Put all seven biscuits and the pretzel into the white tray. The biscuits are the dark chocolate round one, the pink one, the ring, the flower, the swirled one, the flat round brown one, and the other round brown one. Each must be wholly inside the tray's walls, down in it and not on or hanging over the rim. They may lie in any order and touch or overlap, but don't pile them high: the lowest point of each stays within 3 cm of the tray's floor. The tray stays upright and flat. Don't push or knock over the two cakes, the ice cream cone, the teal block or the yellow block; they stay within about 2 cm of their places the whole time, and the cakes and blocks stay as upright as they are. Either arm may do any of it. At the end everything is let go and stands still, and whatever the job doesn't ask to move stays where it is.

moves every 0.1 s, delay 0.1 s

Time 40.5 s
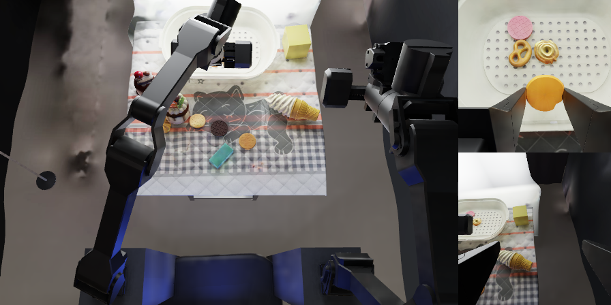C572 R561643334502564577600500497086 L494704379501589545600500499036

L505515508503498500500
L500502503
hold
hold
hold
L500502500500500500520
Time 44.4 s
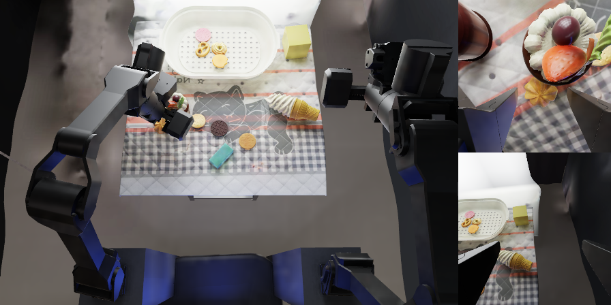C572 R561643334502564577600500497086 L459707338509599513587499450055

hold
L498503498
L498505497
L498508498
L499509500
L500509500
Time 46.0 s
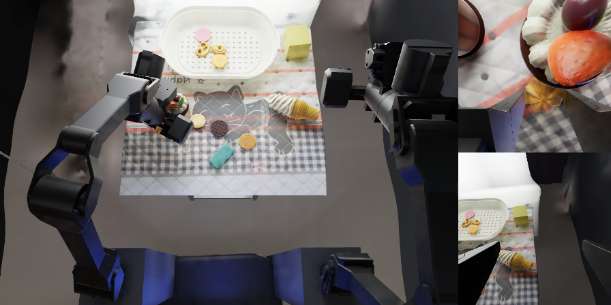C572 R561643334502564577600500497086 L458713337509599514587499450037

L498494499500499500504
L497489498
L496485498
L496485499
L498492499
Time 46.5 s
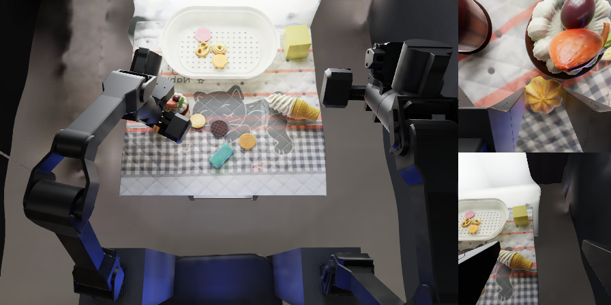C572 R561643334502564577600500497086 L457708336508599513587499451037

L500497500
L501499500
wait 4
L499494500
L499476498
L499458493
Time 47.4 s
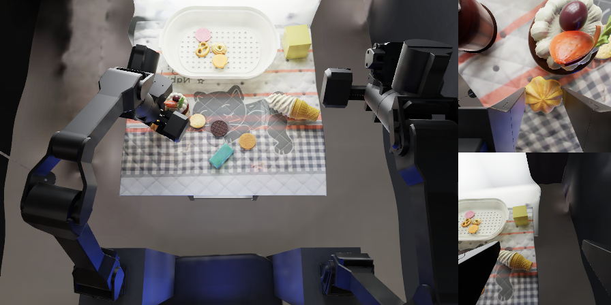C572 R561643334502564577600500497086 L456701336509599513587499451037

L498447488
L497450486
L498467489
L499486495
L500498498
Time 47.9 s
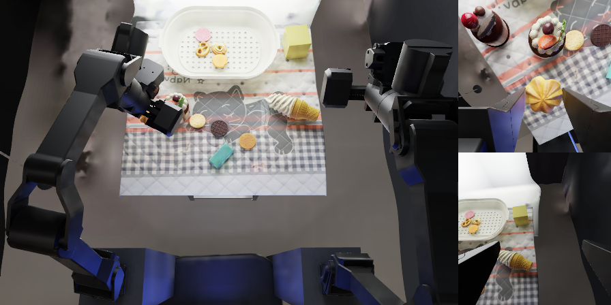C572 R561643334502564577600500497086 L456684332509599514587499451037

hold
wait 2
L502500504
L507498517503498499500
L513496535507497498500
L521495549510496497500
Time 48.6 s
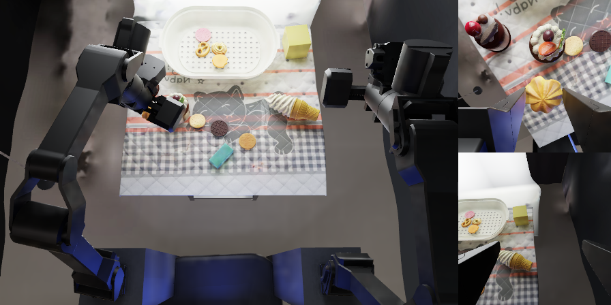C572 R561643334502564577600500497086 L458684338510598518588500452037

L527495558511495496500
L532495563513493495500
L534496564513493494500
L536497560513494493500
L534499553511495493500
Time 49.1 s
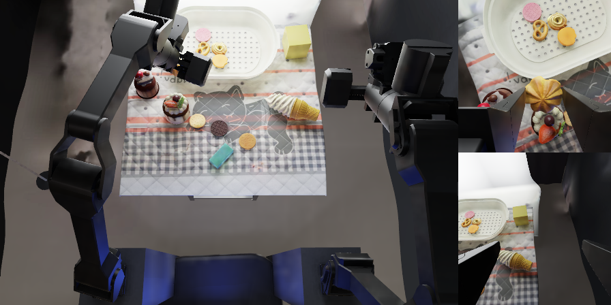C572 R561643334502564577600500497086 L475683371515590541593501462037

L530500543510496494500
L523501531507496495500
L514501519505498497500
L506501508
L501500502
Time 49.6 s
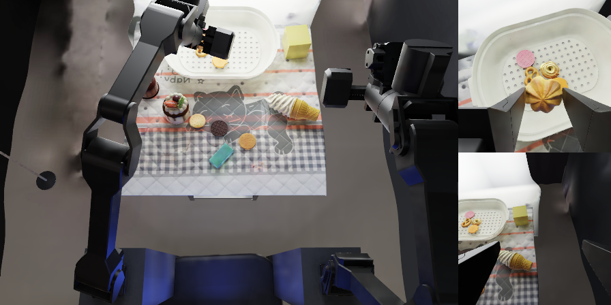C572 R561643334502564577600500497086 L484685382518585549594499466037

hold
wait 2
L501524502497500501500
L500570504492499503500
L500585501490499504500
L499552498493500502500
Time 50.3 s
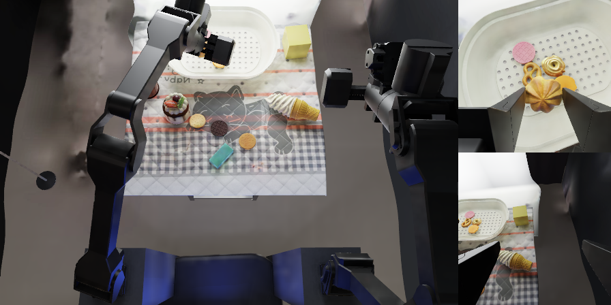C572 R561643334502564577600500497086 L483708382515590541594500467037

L500512499
L500495501
hold
hold
hold
